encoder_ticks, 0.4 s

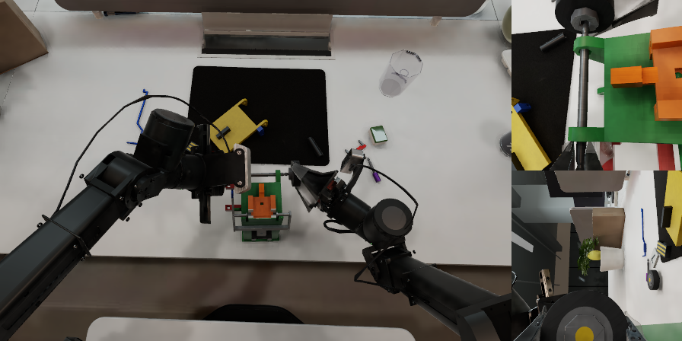R joints 18 99 31 68 -37 90, 362 -76 158, 58 81 -1, -1 -1 -100, 50. L joints -27 96 79 -37 26 57, 355 44 165, 24 -64 -73, -96 -6 -26, 6. Camera 143 -4 756, 35 1 -94, 4 -100 0
2255,3170,2396,2820,1631,3069,50,1745,3143,2945,1629,2346,2699,6

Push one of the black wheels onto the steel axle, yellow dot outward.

2273,3172,2399,2815,1655,3064,9,1745,3143,2945,1629,2345,2699,0
